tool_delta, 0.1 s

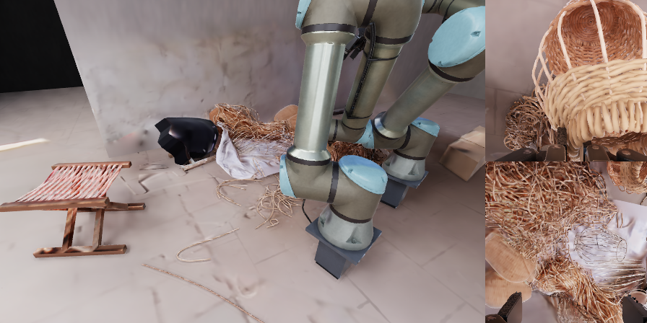R 482 109 1131, -32 88 35, -75 -1 -66, 88. L 394 440 929, 48 77 43, -66 0 75, 13. Camera 670, 0 50 86, 100 0 0

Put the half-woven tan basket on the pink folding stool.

L493500491500500500487
